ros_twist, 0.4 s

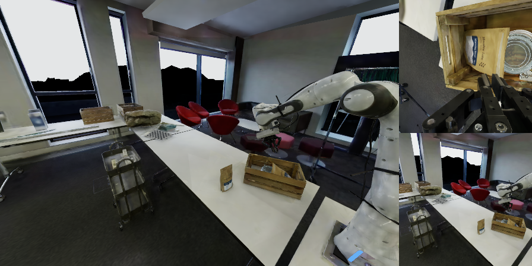R 468 -190 247, -45 -19 -87, 81 34 -49, 11. Camera 140 743 703, 73 -58 -37, -62 -79 1

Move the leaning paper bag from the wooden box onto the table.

twist: {linear: {x: 0.025, y: 0.026, z: -0.129}, angular: {x: -0.11, y: 0.36, z: -0.02}}
gripper: {position: 0.031}
